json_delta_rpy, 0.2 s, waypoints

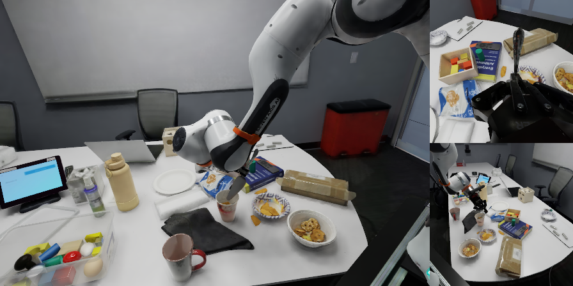R 535 135 188, 8 -76 -64, -100 -5 -7, 7. Camera 18 590 630, 77 -48 -42, -56 -83 -7

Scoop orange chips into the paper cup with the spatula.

{"arm": {"position": {"x": 1.9, "y": -10.9, "z": 18.8}, "rotation": {"roll": -0.5, "pitch": -0.1, "yaw": 0.8}, "grip": 0.00}}
